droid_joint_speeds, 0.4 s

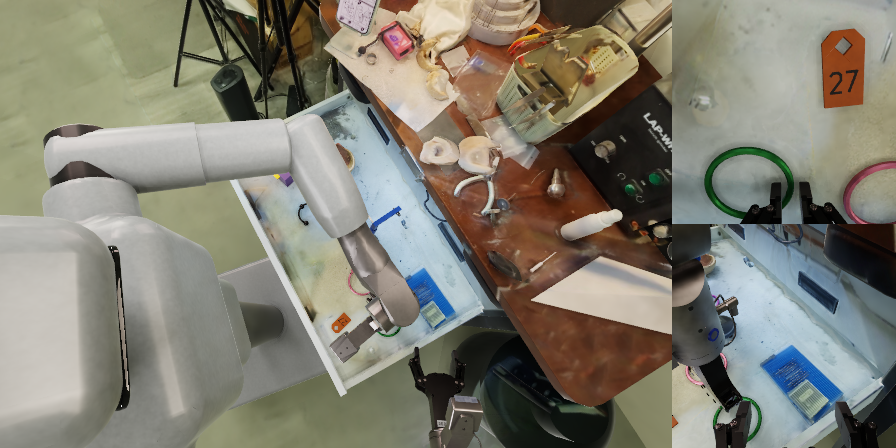R joints -5 51 -4 -98 24 11 58, 408 -206 168, 36 79 -50, 91 -42 0, 70. L joints -74 -5 115 -67 4 6 -63, 351 -88 16, 0 0 -100, -34 94 0, 14. Camera 244 -56 924, 8 23 -97, 94 -34 0

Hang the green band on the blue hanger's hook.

[0.00, 0.00, 0.00, 0.00, 0.00, 0.00, 0.00, 0.00, 0.04, -0.02, 0.02, 0.06, 0.02, -0.02, 0.03, 0.80]
